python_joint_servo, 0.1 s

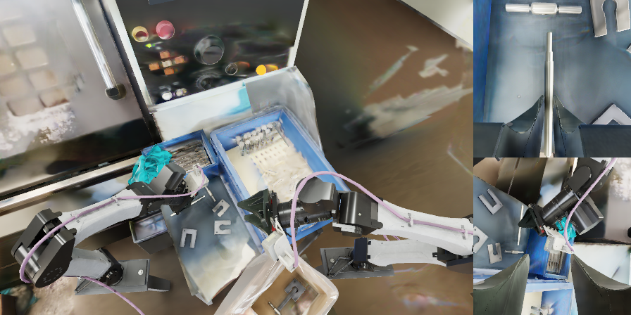R joints 72 67 65 -21 -20 -68, 93 -26 411, -5 93 -36, 49 34 81, 44. L joints -44 86 46 -19 11 11, 212 160 145, 23 -48 -85, -86 -51 6, 9. Camera -96 4 1068, 46 -2 -89, -6 -100 0
right.servo_j([1.263, 1.162, 1.140, -0.365, -0.342, -1.178])
right.gripper.move(0.044)
left.servo_j([-0.768, 1.496, 0.795, -0.336, 0.187, 0.195])
left.gripper.move(0.009)

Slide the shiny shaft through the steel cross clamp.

left.servo_j([-0.709, 1.365, 0.890, -0.425, 0.413, 0.259])
left.gripper.move(0.000)
